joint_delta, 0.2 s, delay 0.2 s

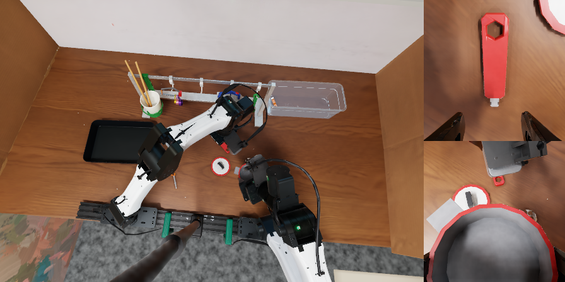R joints 23 30 36 -56 -8 -8, 163 -166 176, 55 34 -77, 53 -85 0, 76. L joints -45 135 115 -71 -5 88, 334 -58 64, 6 6 -100, -72 69 0, 40. Camera 17 -44 871, 34 2 -94, 10 -100 1

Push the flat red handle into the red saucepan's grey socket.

R500500500500500500458 L509534440577500511499
